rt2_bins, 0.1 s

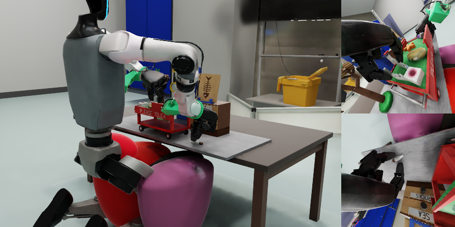R 282 -184 34, 1 0 -100, 91 42 0, 22, tips 4 71 131, 2 102 125, -42 41 60. L 323 86 128, 36 3 -93, 12 99 8, 41, tips 2 -61 131, -2 -111 127, -42 -40 59. Camera -521 -933 352, 66 72 -20, 74 -67 0

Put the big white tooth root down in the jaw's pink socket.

0 128 128 126 128 128 128 175 128 128 128 128 128 128 128 128 128 128 128 128 128 128 128 255 128 128 128 128 128 128 128 128 128
